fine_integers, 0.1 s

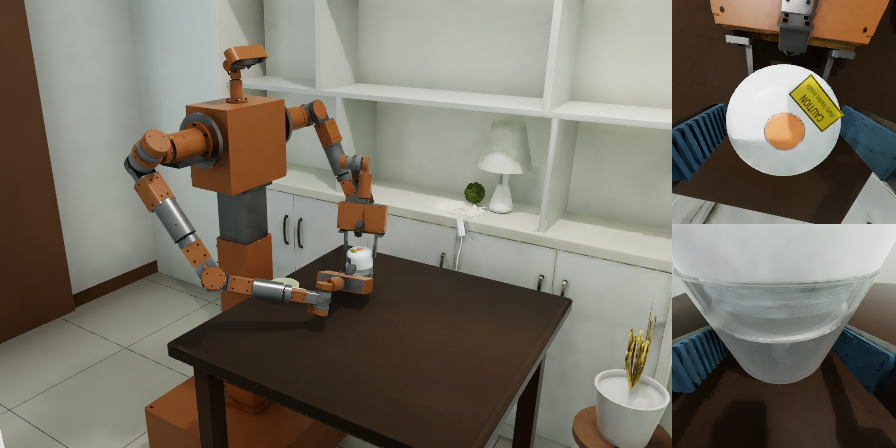R 365 139 26, -19 92 -34, 98 20 -1, 86. L 362 160 119, 6 -20 -98, -95 -31 1, 88. Camera 1332 -1416 890, -53 78 -34, 83 56 0
36507,13924,2606,-12829,-15696,-8940,8579,36228,15991,11916,24305,-17551,2521,8800

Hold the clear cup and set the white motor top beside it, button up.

36509,13922,2608,-12830,-15689,-8940,7206,36223,16011,11170,24322,-17538,2518,7201
